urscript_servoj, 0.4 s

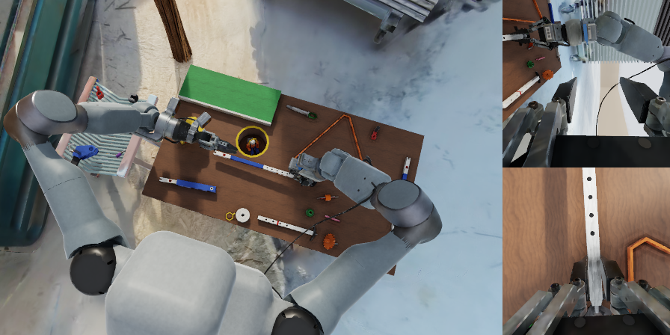R joints -147 -59 62 84 62 -6 -25, 447 -154 192, 0 32 -95, 100 0 0, 14. L joints 137 46 -50 -91 -140 25 67, 403 65 456, -2 -99 -13, -5 -13 99, 50. Camera 115 -83 1541, 23 7 -97, 30 -95 0
servoj([-2.5692, -1.0348, 1.0745, 1.4716, 1.0786, -0.1005, -0.4442]) # right
rq_move(220) # right
servoj([2.3910, 0.8083, -0.8710, -1.5825, -2.4425, 0.4355, 1.1663]) # left
rq_move(130) # left

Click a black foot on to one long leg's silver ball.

servoj([-2.5921, -1.0511, 1.0769, 1.4578, 1.0830, -0.1111, -0.4236]) # right
rq_move(255) # right
rq_move(128) # left
